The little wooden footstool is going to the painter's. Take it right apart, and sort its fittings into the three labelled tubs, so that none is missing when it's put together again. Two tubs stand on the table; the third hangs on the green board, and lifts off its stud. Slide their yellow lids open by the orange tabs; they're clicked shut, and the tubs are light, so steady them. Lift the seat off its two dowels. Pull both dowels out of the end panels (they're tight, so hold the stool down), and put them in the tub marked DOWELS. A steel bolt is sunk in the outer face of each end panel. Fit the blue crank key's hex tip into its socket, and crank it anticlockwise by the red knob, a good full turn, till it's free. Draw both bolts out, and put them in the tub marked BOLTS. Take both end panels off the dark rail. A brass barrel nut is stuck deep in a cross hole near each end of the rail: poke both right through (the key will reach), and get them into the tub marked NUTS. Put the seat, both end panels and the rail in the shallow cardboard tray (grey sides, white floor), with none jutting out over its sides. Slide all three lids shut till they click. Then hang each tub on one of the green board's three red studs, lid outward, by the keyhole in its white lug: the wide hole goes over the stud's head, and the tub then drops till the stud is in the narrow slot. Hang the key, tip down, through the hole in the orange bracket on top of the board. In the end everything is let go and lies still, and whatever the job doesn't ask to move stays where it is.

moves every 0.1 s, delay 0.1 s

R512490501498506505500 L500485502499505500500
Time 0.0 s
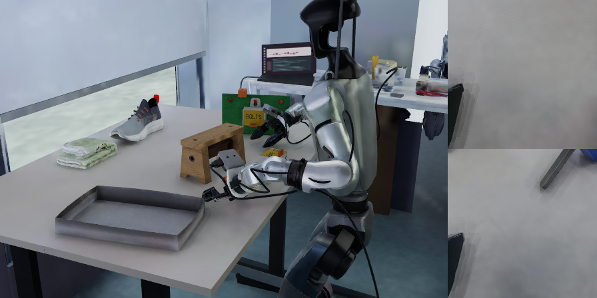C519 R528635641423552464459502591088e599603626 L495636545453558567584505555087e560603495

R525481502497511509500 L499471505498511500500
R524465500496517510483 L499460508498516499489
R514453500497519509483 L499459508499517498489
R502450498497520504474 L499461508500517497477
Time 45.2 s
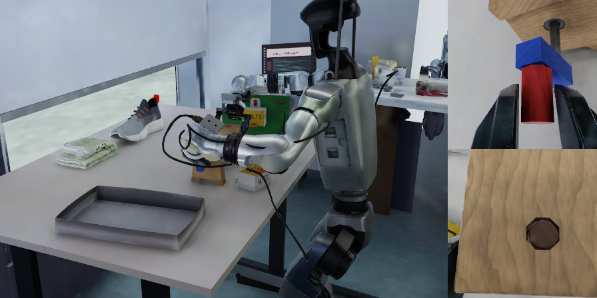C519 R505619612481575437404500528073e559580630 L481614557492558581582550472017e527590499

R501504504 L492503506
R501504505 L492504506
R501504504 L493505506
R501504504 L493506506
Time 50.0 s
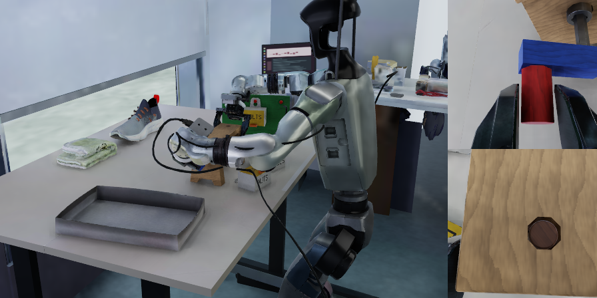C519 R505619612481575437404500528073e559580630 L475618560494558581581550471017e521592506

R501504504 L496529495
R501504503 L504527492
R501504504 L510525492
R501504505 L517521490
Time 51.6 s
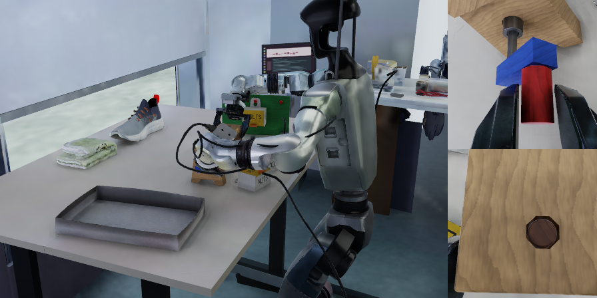C519 R505619612481575437404500528073e559580630 L488617554492558581581552471017e533588493

R501503504 L487492502
R501504504 L489495502
R501504504 L492497501
R501504504 L493498501
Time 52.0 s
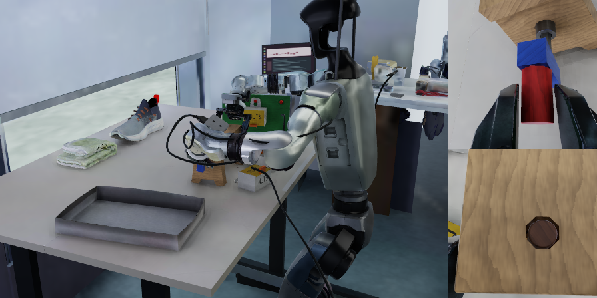C519 R505619612481575437404500528073e559580630 L484613555492559581581551471017e529587496

R501504504 L492499501
R501504504 L491500502
R501504504 L496501500
R501504504 L501502498
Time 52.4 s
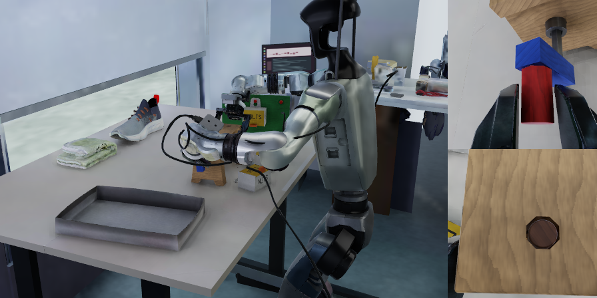C519 R505619612481575437404500528073e559580630 L481614556493558581582550471017e527588498

R501504504 L502501498
R501504504
R501504504 L500500498
R501504504 L500500498
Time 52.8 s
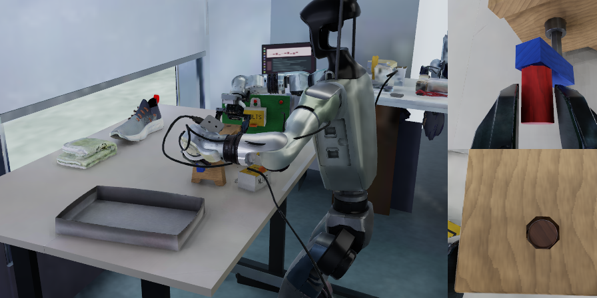C519 R505619612481575437404500528073e559580630 L482614556493558581582550472017e527589498

R501504505 L500500498
R501504505 L500500498
R501504505
R501504504
R501504504
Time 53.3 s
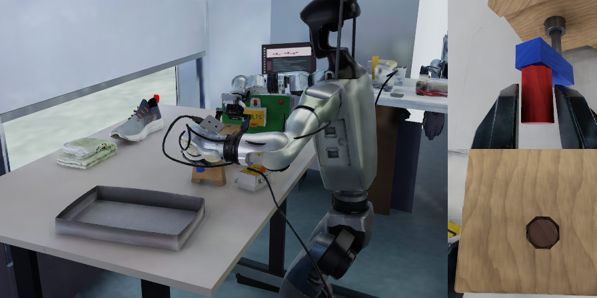C519 R505619612481575437404500528073e559580630 L482614556492558581582550472018e527588498

R501504504
R501504504
R501504504
R501504504
R501504505
R501504505
R501504505 L500502499
R501504504 L500503498
R501504504 L499503494
R501504504 L499503491
R501504504 L499503490
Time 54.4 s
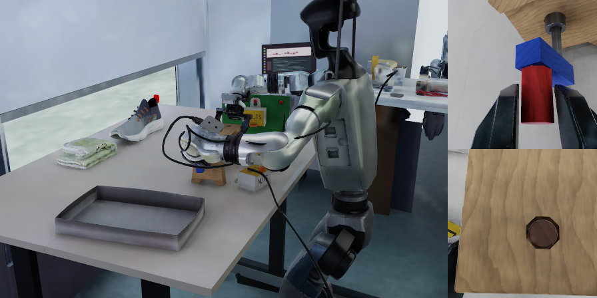C519 R505619612481575437404500528073e559580630 L481614555492558581581551472018e527588497

R501504504 L500503494
R501504504 L500503494
R501504505 L500502493
R501504505 L499501492
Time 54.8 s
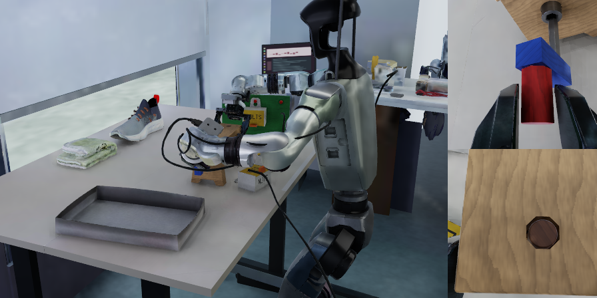C519 R505619612481575437404500528073e559580630 L481615552492559581582550471018e527588497

R501504505 L498498494
R501504504 L499498497
R501504504 L500498499
R501504504
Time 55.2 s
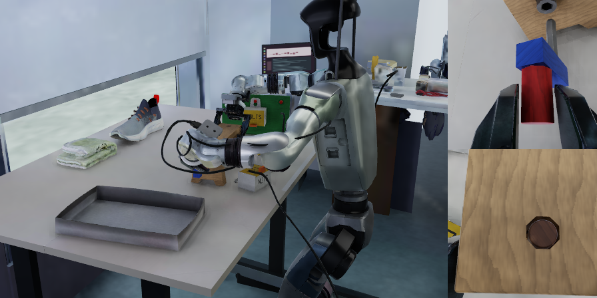C519 R505619612481575437404500528073e559580630 L481615550493559580582550471018e527588497

R501504504
R501504504 L499499501
R501504505
R501504505
R501504505
